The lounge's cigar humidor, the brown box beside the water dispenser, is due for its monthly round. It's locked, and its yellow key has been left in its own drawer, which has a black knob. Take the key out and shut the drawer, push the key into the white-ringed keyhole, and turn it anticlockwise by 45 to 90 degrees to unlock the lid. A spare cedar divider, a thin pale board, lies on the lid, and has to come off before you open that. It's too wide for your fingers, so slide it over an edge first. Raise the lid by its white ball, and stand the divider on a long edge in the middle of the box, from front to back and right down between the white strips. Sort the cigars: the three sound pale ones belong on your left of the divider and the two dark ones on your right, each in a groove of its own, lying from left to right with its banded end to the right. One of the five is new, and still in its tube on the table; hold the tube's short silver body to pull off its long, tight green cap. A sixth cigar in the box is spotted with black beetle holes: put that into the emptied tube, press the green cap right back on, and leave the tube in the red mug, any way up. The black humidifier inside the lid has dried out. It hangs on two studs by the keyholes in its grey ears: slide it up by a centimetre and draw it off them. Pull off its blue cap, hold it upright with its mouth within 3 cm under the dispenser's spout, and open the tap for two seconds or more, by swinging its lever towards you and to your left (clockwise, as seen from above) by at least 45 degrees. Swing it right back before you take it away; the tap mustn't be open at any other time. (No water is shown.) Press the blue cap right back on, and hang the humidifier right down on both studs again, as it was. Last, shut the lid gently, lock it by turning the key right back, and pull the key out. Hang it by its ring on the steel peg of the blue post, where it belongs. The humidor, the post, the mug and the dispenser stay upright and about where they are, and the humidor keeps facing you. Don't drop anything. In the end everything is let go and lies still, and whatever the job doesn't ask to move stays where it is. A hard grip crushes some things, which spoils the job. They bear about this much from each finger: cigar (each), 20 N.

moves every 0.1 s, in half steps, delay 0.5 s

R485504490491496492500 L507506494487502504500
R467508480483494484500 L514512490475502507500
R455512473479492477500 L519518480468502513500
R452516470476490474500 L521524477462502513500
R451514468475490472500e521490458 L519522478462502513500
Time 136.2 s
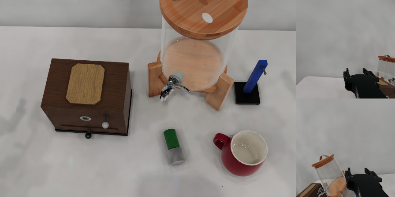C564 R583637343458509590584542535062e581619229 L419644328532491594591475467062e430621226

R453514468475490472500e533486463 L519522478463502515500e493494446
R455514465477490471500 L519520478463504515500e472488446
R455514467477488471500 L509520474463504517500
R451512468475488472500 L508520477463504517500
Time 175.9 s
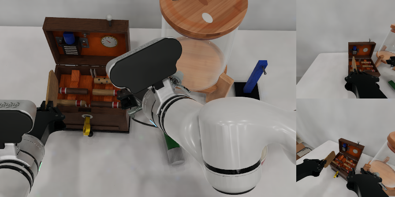C564 R494645326464572559585499552029e577581284 L454647322497563578600504500004e430620218

R511514474498492501500 L533498528499502498497e500492550
R506508484 L527500521e487486549
R503502495 L520498519
L517500516
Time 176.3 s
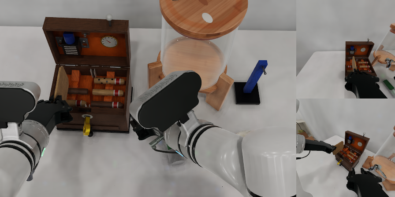C564 R499651315457574552576499564029e587584279 L460648327503566575600501496004e426619231

L515500515
L512498513e484484532
L514498513e479480535
L510498514
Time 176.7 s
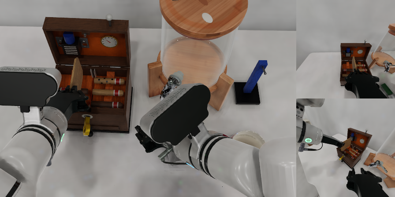C564 R500653313455574550575500566029e590585277 L464648330504567574600500495004e427618238

L509500510
L506498505
L505498503e493492512
L503496503e491492511
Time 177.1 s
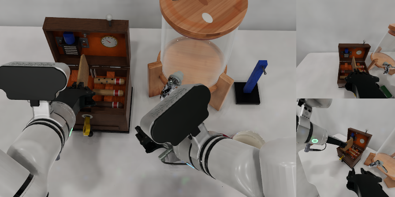C564 R500653312455574550575500566029e590585277 L467649333504567574600499495004e427617242

L501496502
hold
hold
hold
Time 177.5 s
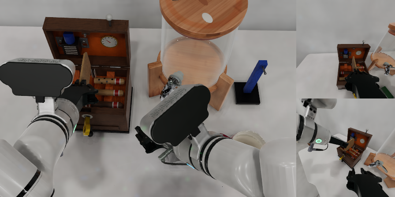C564 R500653312455574550575500567029e590585277 L468649334504567574600499495004e426615244

hold
L501518502
L499536504
L496538501
L498526499
L499522498e489494505
L499524498e488492508
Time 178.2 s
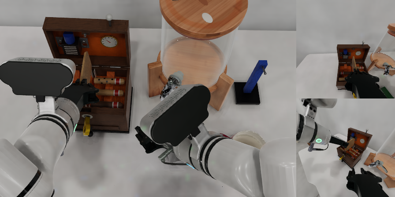C564 R500653312455574550575500567029e590585277 L468651334504566575600500495004e425615244

L498524501
L499526498
L499524498
L499522498
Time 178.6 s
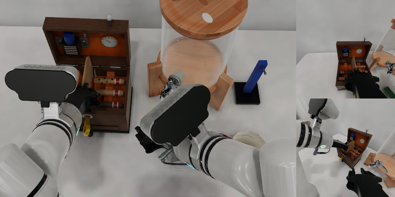C564 R500653312455574550575500567029e590585277 L468656335504566575600499495004e424615243

L499520498e493496506
L499518498e492494509
L498516499
L499518498
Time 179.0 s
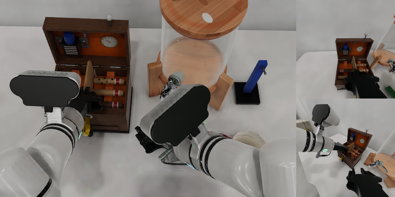C564 R500653312455574550575500567029e590585277 L468660335504566575600500495004e422615243

L499514498
L499508498
L499504498
L499504498
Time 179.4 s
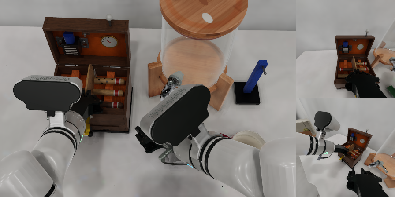C564 R500653312455574550575500567029e590585277 L468663335504566575600500495004e422614243

L499504498
hold
hold
hold
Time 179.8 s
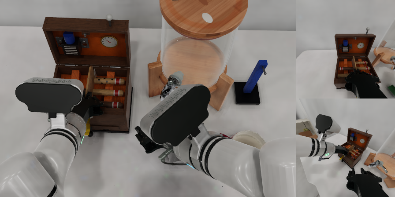C564 R500653312455574550575500567029e590585277 L468665335504566575600500495004e422615242

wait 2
R513518494493510496525 L499502498500498500514
R526538488485520492525 L499502498500498500513
R532550482481528491516 L500502500500500500510
R532554482480530489500 L501496502
R534556482478530490500 L499496502e493492512
R534552482478530490500e472536489 Le492490515
R521532488488518493500e482528488 L501498504
R516530485488516495500 L501488496
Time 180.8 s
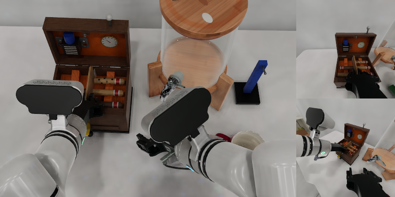C564 R505659311465580549582502557053e587588277 L468665334504567574600500495015e422614242

R519532488488518495500 L501478489
R519532488488518495500 L499478488
R514524490491512496500 L495486491
R510518491491510496500 L496488493
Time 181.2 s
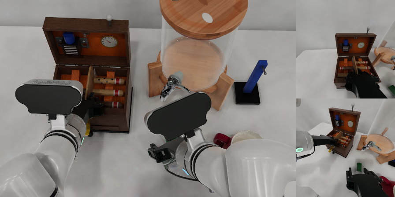C564 R511669308479588543591502540053e582593277 L468665335504566575600500495015e421614243

R510516493493510498500 L498488492
R507514494495508497500 L498490494
R507512494495508497500 L496492495
R507512494495508497500 L496490495
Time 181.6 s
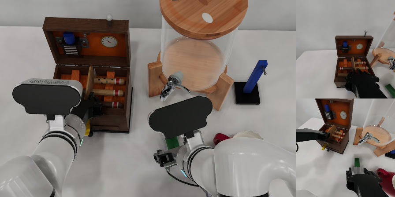C564 R516675306487592538595501530053e580596276 L468661332504566575600500495015e420613243

R505512496496506499500 L496490495e493492512
R505510494496506499500 L498492494e493492512
R501504496 L499496498
hold
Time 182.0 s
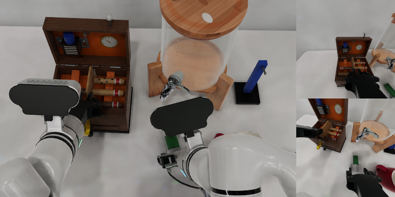C564 R518678305491593536597500524053e578597275 L468659331504566575600500495015e420613244

hold
hold
R495520506 L509488495491500492533
R495540512 L517476493482500482533
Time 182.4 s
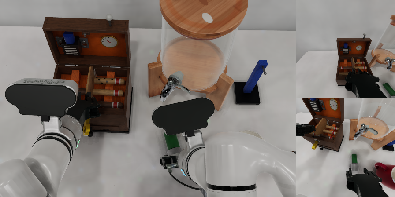C564 R519679304493594534598500521053e578597275 L468657331504566575600500495015e419613244

R495544512 L524462495480500474522
R496540509 L527462492478500473505
R495536510 L529462492476502474500
R496534509 L529460492476502474500
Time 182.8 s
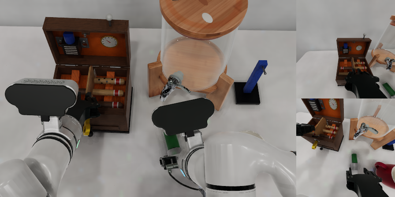C564 R518680305493594534598500521053e577598275 L468657330505568573600497496025e418611246

R497520505500500500467 L526460490475502472500
R500506500500500500467 L528460490475502472500e501482527
R499500498500500500477 L526462490476500474500e505484526
R500500500500500500487 L530462489475500472500
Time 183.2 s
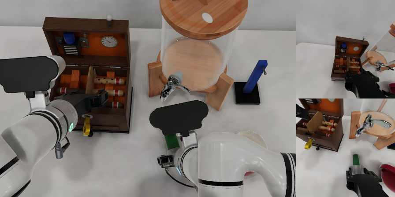C564 R517689307493594534598500520053e576600273 L474649328521578559597475498046e417607253

R500500500500500500487 L528462490475502472500
R500500500500500500487 L527464492476500474500
L528470490476500474500
L528476490475500472500
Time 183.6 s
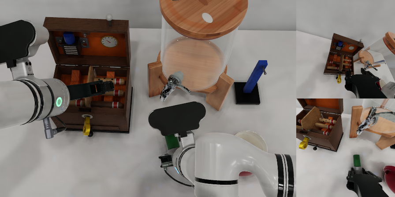C564 R517691308493594534598500520034e575601273 L480641326538581545590456504046e416602259

R500470500 L524484491478500473500
R500440500 L524488491478500475500
R498446507 L519492494484500482500
R495446510500488508490 L519492494484502482500
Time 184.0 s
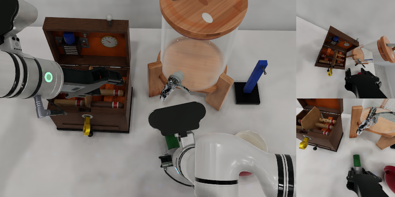C564 R517691308493594534598500520034e575601273 L485635325552579533581442512046e417600262

R493436510499480517490e560474497 L523492491481502476500
R496448516500486515490e548482494 L517494493485500484500
R497460511501486516490 L517496493485500485500
R488452510500476521490 L521494494484500482500
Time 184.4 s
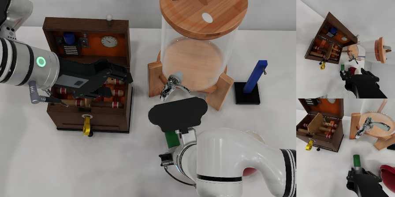C564 R517682307491594533597501522034e578597274 L489632323566572520569431522046e418599264

R490442517499474525490 L513496496488500489500
R490442517499476525490 L506498498
R490442517499476525490
R490442517499476525490
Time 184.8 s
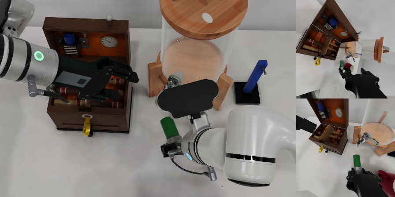C564 R514672309476592530592512537034e588592274 L493631322575565513560425530046e420599265

R491442519499476525490
R490444517497478526490
R494464514496490516490e510502491
R495470512498494513490e502510493
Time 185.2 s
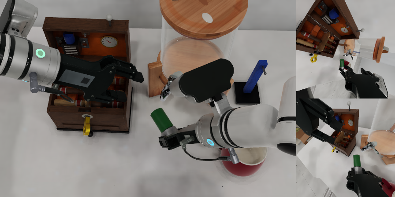C564 R512662311457587523581526553034e597585272 L494631321577563510557425532046e421599265

R491470505500486515490
R492468509498488515490
R493476506497490511490
R493480504496492509490
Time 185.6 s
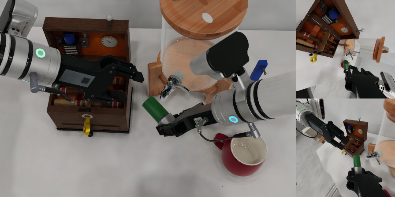C564 R510651314441579514565537566034e603581270 L494631322577563510557425532046e421599265

R493480504498494507490
R493480504500494506490
R493482504500492508490
R493482504500492508490
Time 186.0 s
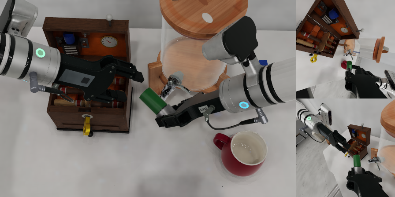C564 R509647315434575508556542571034e602582270 L494631322577563510557425532046e421599265

R495484504500496506490
R494490502
R496494501
R496496501
